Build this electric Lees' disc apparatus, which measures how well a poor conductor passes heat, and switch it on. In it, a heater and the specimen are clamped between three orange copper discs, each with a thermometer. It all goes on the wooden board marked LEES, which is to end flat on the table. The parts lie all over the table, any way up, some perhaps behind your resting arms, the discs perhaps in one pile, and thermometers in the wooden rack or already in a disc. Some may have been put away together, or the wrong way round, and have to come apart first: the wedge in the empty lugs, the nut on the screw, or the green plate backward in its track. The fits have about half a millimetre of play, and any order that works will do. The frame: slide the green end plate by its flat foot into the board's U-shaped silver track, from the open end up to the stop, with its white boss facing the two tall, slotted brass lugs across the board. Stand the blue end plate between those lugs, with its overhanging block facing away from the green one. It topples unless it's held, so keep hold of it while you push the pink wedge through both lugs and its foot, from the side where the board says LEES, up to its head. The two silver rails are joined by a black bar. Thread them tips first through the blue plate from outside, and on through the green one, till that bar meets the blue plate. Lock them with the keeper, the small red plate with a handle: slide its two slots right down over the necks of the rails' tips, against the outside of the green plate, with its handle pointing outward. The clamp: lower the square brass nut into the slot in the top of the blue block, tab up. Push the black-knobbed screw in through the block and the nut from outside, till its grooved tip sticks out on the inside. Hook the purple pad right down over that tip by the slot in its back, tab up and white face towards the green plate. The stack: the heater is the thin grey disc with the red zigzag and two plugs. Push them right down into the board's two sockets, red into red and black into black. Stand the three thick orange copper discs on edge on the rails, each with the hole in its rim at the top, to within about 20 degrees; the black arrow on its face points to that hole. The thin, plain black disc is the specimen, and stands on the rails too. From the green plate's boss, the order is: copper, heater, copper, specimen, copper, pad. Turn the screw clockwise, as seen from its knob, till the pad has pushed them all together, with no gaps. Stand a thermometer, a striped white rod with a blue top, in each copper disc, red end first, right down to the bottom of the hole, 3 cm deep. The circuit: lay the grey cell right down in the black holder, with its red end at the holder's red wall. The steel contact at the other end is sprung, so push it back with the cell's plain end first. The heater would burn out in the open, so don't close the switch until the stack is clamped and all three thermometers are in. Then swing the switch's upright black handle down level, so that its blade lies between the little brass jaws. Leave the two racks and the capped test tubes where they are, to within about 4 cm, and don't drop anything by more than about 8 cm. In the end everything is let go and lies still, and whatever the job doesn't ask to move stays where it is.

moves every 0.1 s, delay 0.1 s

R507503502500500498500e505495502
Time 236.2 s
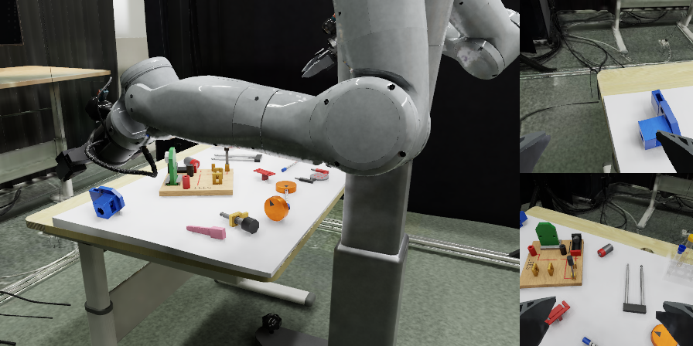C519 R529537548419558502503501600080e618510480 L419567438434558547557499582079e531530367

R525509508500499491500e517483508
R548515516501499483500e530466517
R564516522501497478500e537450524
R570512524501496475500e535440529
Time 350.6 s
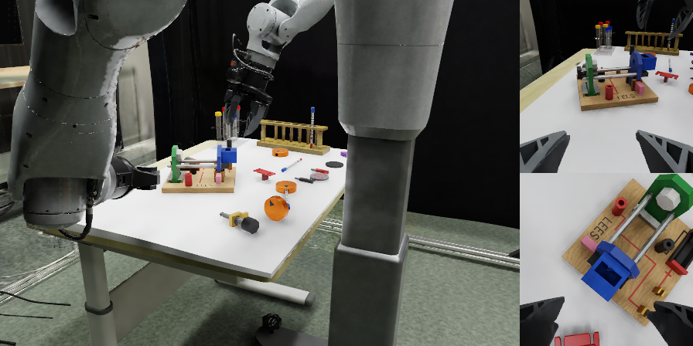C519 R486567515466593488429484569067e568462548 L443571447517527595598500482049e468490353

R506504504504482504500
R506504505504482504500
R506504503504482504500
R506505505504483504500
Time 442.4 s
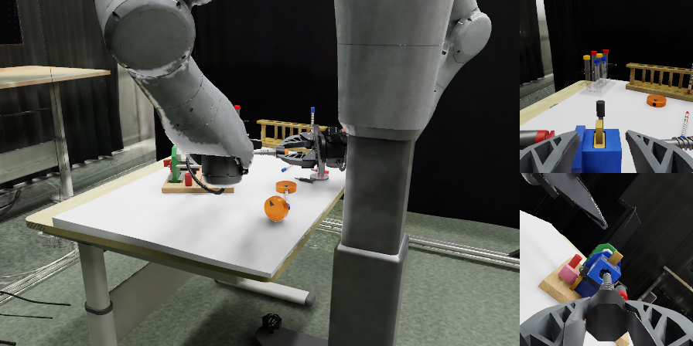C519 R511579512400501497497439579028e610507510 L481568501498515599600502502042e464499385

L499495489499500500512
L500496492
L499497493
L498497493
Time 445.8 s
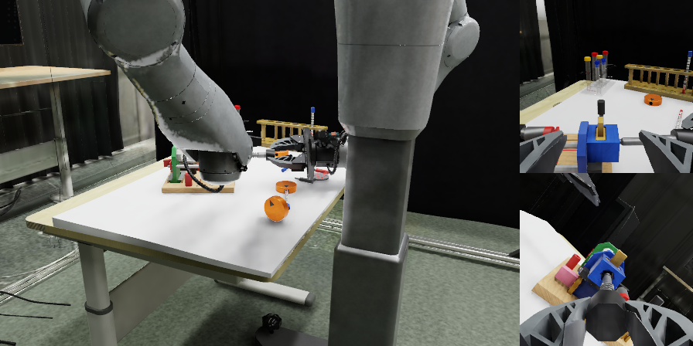C519 R504581512400500498498438579028e605509512 L481565495498516599600501502054e463496379

R495499499
R495499499
R495499498
R495500498
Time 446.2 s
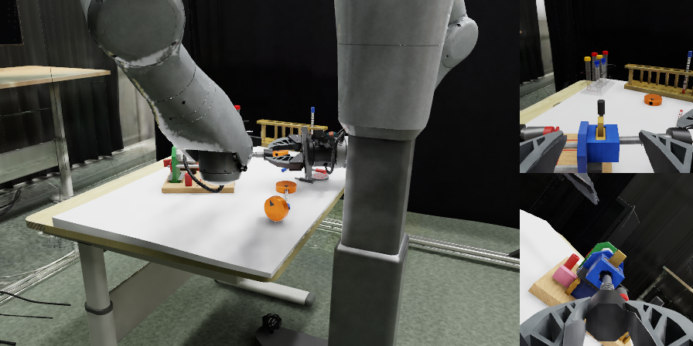C519 R503580512400500498498438579028e605510512 L481565495498516599600501502054e463496379

R495500498
R495500498
R496500499
R496500499e496499504
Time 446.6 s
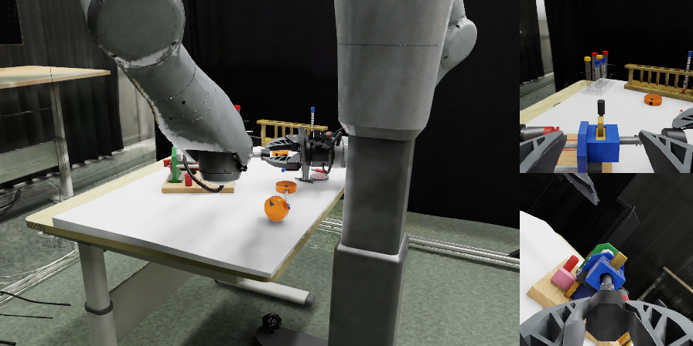C519 R501580512400500498498438579028e604510512 L481565495498516599600501502054e463496379

R496500499e496499505
R495500498
R495500499
R496500499
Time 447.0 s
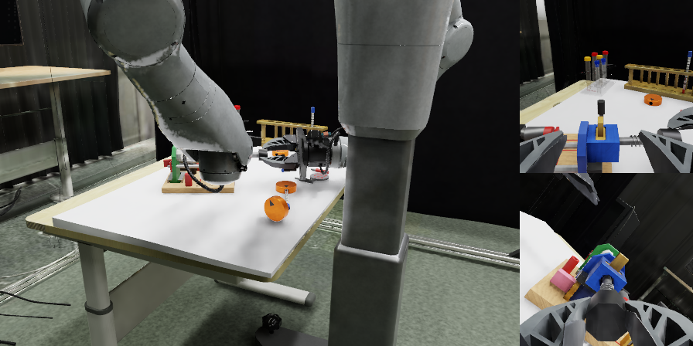C519 R499580512400500498498438579028e602510513 L481565495498516599600501502054e463496379

R496500499
R496500499
R496500499
R496500499
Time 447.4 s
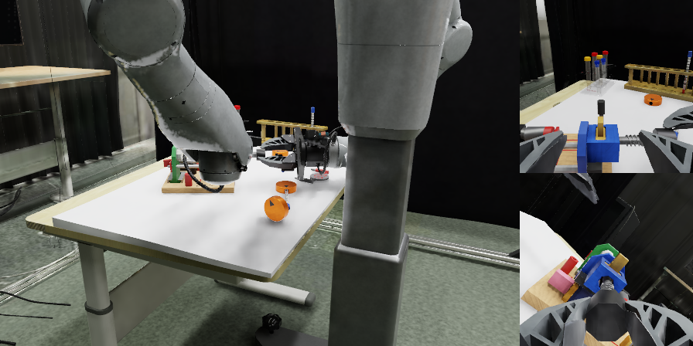C519 R498580512400500498498438579028e602511513 L481565495498516599600501502054e463496379

R496500498
R496500499
R495500499
R495500499
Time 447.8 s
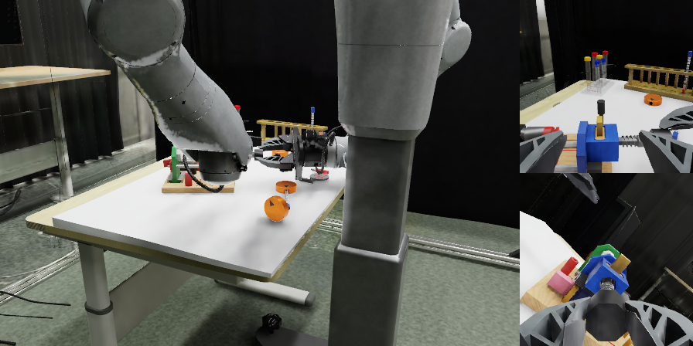C519 R496580512400500498498438579028e601511513 L481565495498516599600501502054e463496379

R495500499
R496500499
R496500500
R497500500
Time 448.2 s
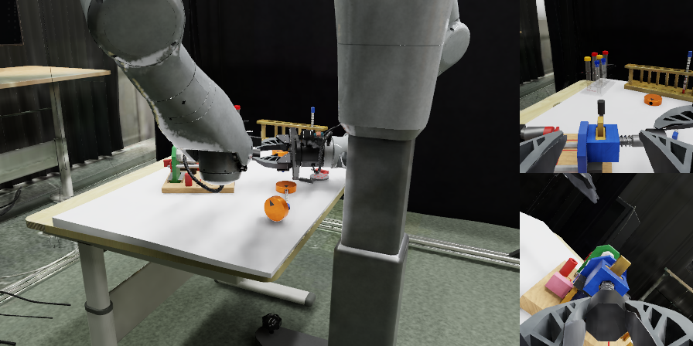C519 R495580512400500498498438579028e601512513 L481565495498516599600501502054e463496379

R497500500
R497499499
R497500498e497499504
R497500498
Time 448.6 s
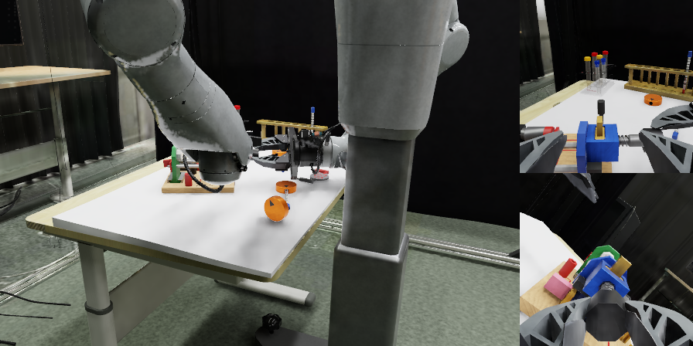C519 R494580512400500498498439579028e600512513 L481565495498516599600501502054e463496379

R497501499
R498501500
R498500500
R498499500
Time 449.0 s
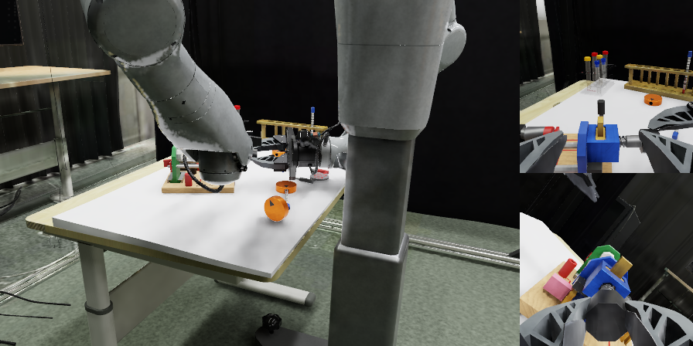C519 R493581512400500498498438579028e599512514 L481565495498516599600501502054e463496379

R497499500
R497499499
R497499498
R497500498
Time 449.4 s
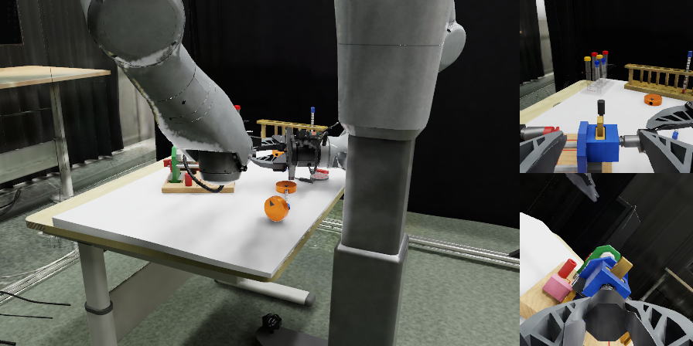C519 R493580512400500498498438579028e599512514 L481565495498516599600501502054e463496379

R496500499
R497501500
R497501500
R498500500
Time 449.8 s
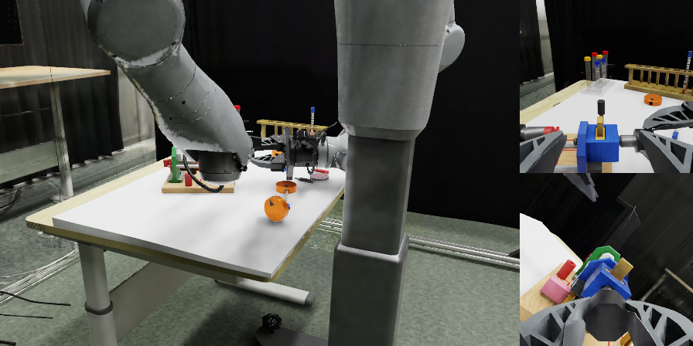C519 R492580512400500498498438579028e598512514 L481565495498516599600501502054e463496379

R498499500
R497499499
R497500499
R496500499
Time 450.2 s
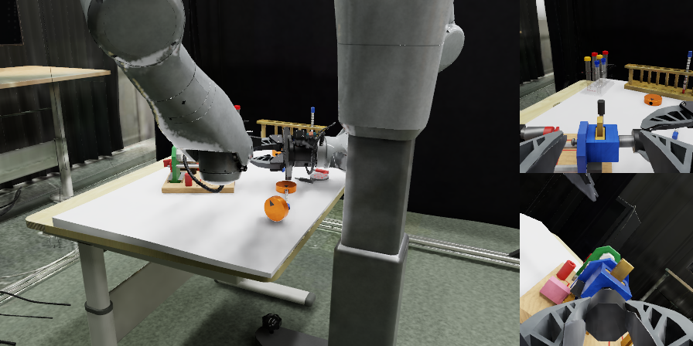C519 R491580512400500498498438579028e598513514 L481565495498516599600501502054e463496379

R497500499
hold
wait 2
R499500499500500500515
R500500499500500500515
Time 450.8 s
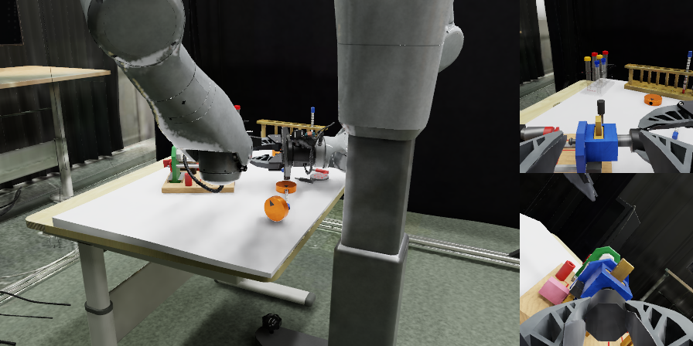C519 R490580512400500498498439579028e598513514 L481565495498516599600501502054e463496379

R504500499500500500513
R508500500
R513500500
R515500500
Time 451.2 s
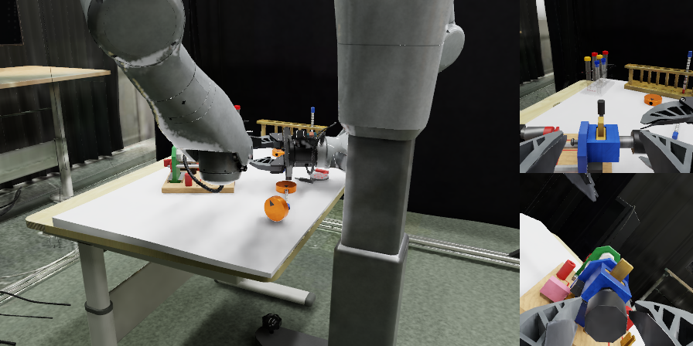C519 R493580512400500498499438579041e599512514 L481565495498516599600501502054e463496379

R511500499
R511500500
R513499500
R516500500
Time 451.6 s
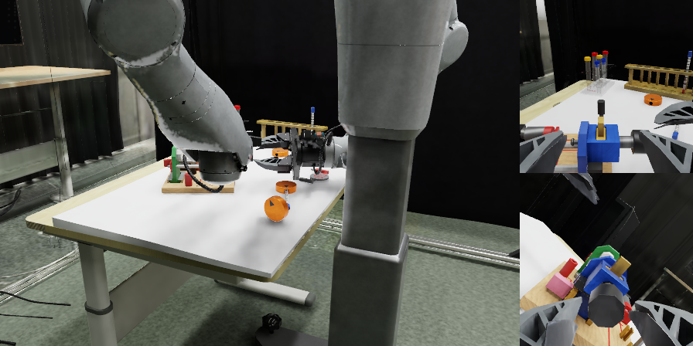C519 R497580512400500498499438579041e601510515 L481565495498516599600501502054e463496379

R512500500
R506481500
R502463500
R501454499500499500509
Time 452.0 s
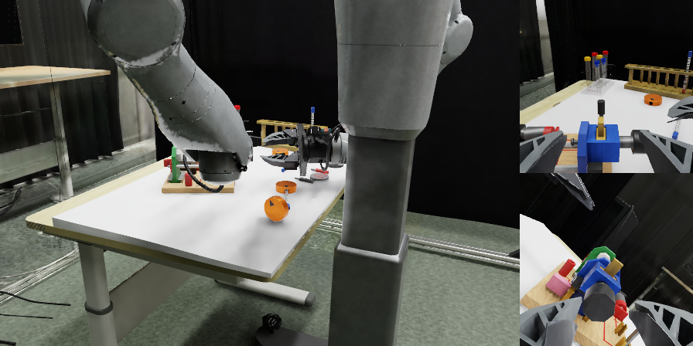C519 R500571512400500499499438579043e605503519 L481565495498516599600501502054e463496379

R502454498500499500509
R502472497500499500505
R502491497
hold
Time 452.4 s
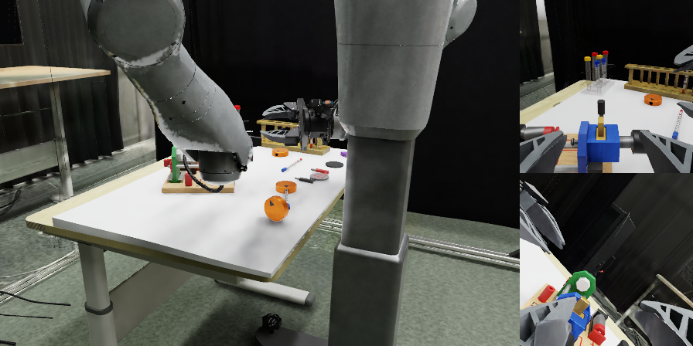C519 R500562512400500498498438579049e607495524 L481565495498516599600501502054e463496379

hold
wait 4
L501501500501498497500e503504498
L503503499501492490500e509513493
L506508496502486480500e518524486
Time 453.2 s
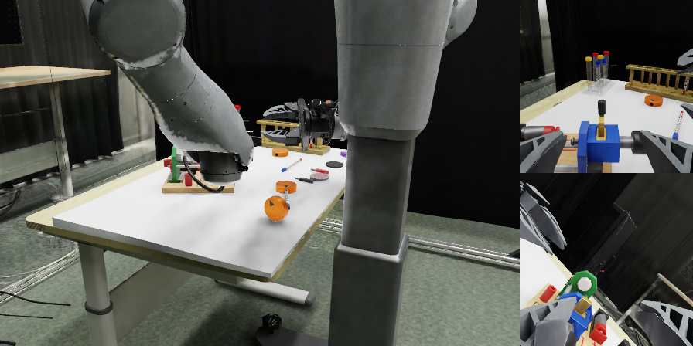C519 R500562512400500498498438579049e607495524 L480566494493516599600496507054e465499378

L508513491502481472500e526531481
L507519485502478468500e532533477
L505523480501476468500e535530475
L503525476500478471500e534525476
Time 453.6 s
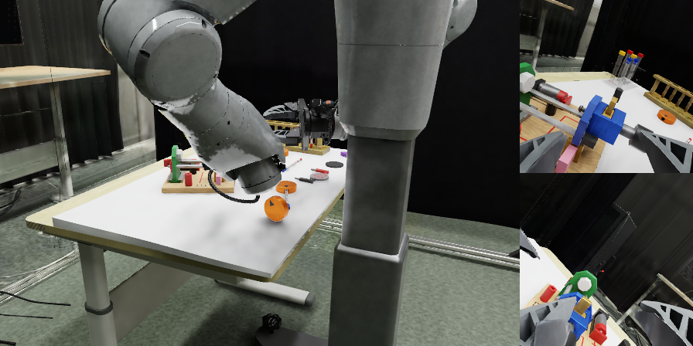C519 R500562512400500498498438579049e607495524 L482573489472521593583457535054e475509370

L503521477500481477500e529518479
L502513484500488486500e519510487
L502505494500495494500e508504494
hold
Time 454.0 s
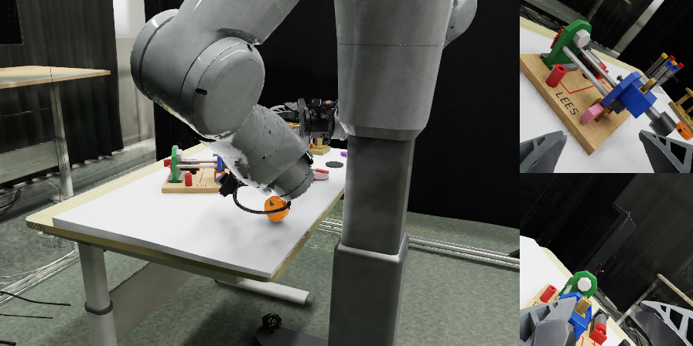C519 R500562512400500498498438579049e607495524 L482580482461530587564441549054e483515364

hold
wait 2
R498499504499502500500e500502498
R493497513497508501500e502506494
R487495526495516502500e505512486
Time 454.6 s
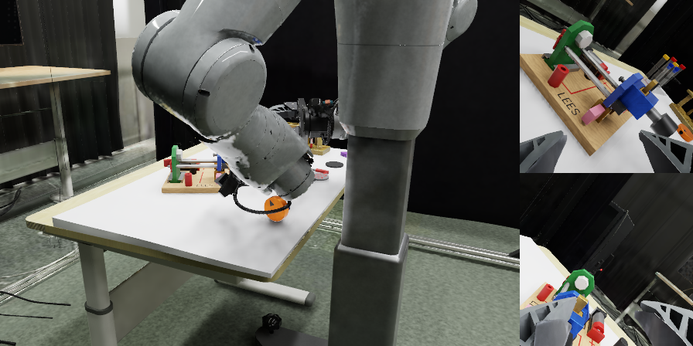C519 R498561516400500506505440580049e608498521 L482580482461530587564441549054e483515364

R487494539492524503500e507518478
R492495552489530503500e509521471
R504499561485535502500e511522464
R519506567482539501500e512521458
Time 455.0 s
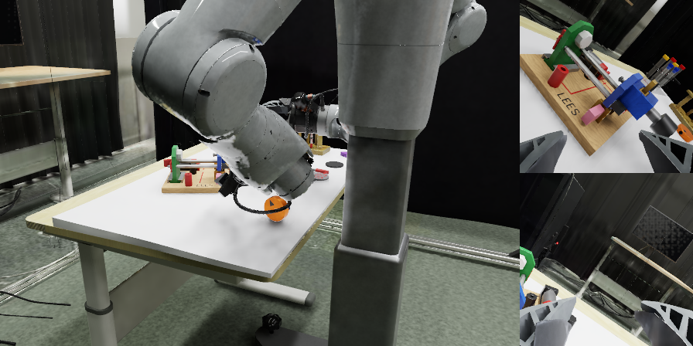C519 R498561539413503550543455578049e612505510 L482580482461529587564441549054e483515364

R537515567479541500500e511520453
R555524560476541500500e511517449
R570531549473541500500e510513446
R581536534472539500500e508509445
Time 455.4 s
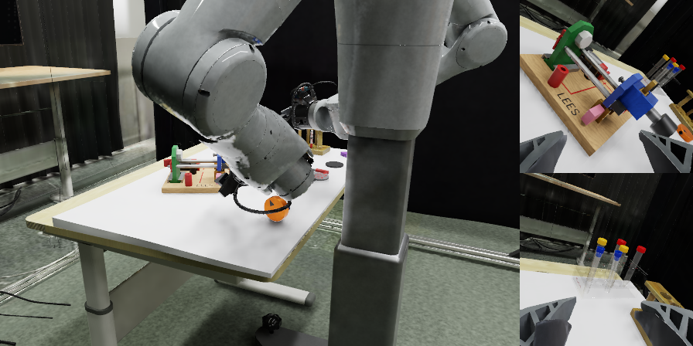C519 R517571560449526582579476556049e615510493 L482580482461529587564441549054e483515364

R584536518473536502500e506505446
R584535504474533503500e504501448
R578531493477529504500e501499452
R568524487481525504500e500497458
